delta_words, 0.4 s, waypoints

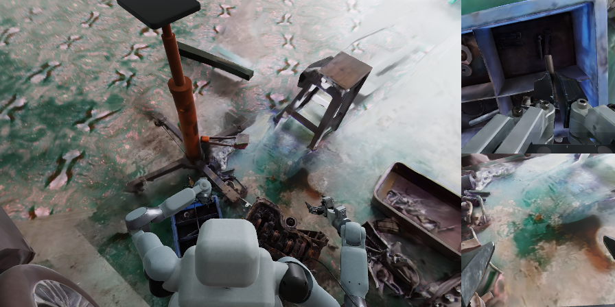R 468 1236 501, -27 58 77, 94 -3 35, 101. L -131 1472 555, 1 100 7, 100 -2 9, 6. Camera 1631, 1 84 54, 100 -1 0

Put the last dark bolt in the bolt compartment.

L left 30 down 90 away 1 tipnear 4 cw 2 tipleft 1 close 6
